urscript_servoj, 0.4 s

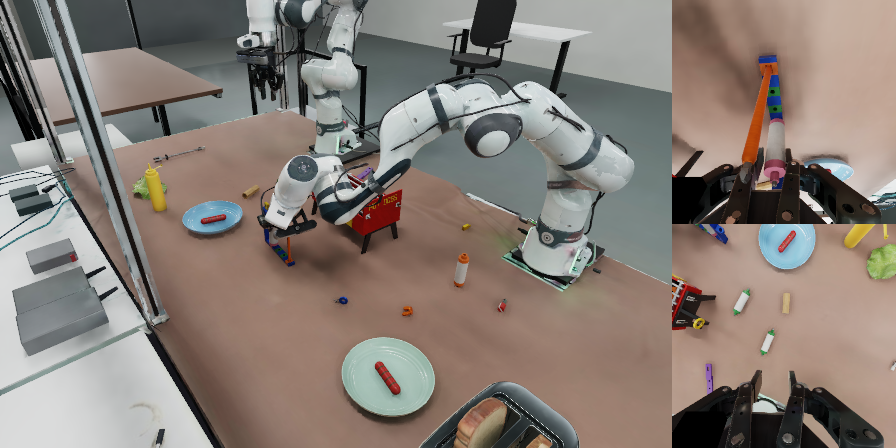R joints 19 -41 -7 -146 -4 107 -9, 334 -459 341, -1 0 -100, 42 -91 0, 36. L joints -24 54 -19 -75 -31 142 -92, 589 -51 91, -8 -59 -80, 99 -15 1, 28. Camera 1126 908 806, -53 -65 -55, -78 63 0
servoj([0.3324, -0.7138, -0.1139, -2.5566, -0.0687, 1.8631, -0.1621]) # right
rq_move(144) # right
servoj([-0.4222, 0.9453, -0.3343, -1.3085, -0.5479, 2.4740, -1.5989]) # left
rq_move(171) # left

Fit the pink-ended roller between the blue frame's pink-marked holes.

rq_move(146) # right
servoj([-0.4741, 0.9536, -0.2810, -1.2546, -0.4936, 2.4246, -1.6833]) # left
rq_move(253) # left
